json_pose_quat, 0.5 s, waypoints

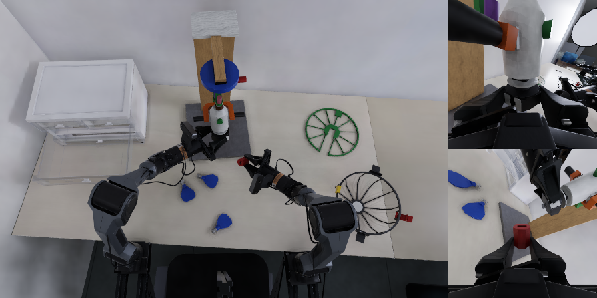R 343 -86 123, 59 75 -31, 61 -16 77, 28. L 406 24 199, 57 -81 -12, -77 -58 26, 62. Camera -6 -3 1088, 37 0 -93, 6 -100 2
{"right": {"position": [0.343, -0.086, 0.123], "rotation": [0.014, 0.485, 0.648, 0.587], "gripper": 0.028}, "left": {"position": [0.406, 0.024, 0.199], "rotation": [0.380, 0.704, -0.256, 0.542], "gripper": 0.062}}

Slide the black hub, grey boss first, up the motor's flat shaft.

{"right": {"position": [0.361, -0.058, 0.129], "rotation": [-0.144, 0.572, 0.546, 0.595], "gripper": 0.000}, "left": {"position": [0.406, 0.023, 0.200], "rotation": [0.389, 0.699, -0.253, 0.544], "gripper": 0.020}}
